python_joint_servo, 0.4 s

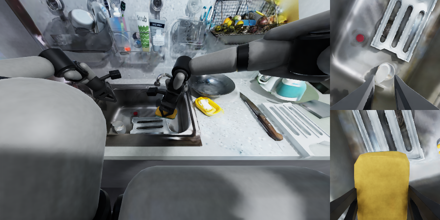R joints -85 17 -85 -91 71 52 -15, 452 61 35, 7 26 -96, 96 -26 0, 60. L joints -45 85 -38 -114 32 35 -59, 484 316 91, 19 -36 -92, -88 -47 0, 26. Torso joints 619. Base. Camera 65 60 441, 70 1 -72, 0 -100 -1
right.servo_j([-1.487, 0.305, -1.491, -1.584, 1.235, 0.913, -0.258])
right.gripper.move(0.060)
left.servo_j([-0.785, 1.487, -0.670, -1.990, 0.562, 0.604, -1.022])
left.gripper.move(0.026)
torso.move(0.619)
base.move(0.000, 0.000, 0.000)

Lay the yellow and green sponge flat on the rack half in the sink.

right.servo_j([-1.391, 0.150, -1.476, -1.401, 1.117, 0.906, -0.311])
right.gripper.move(0.055)
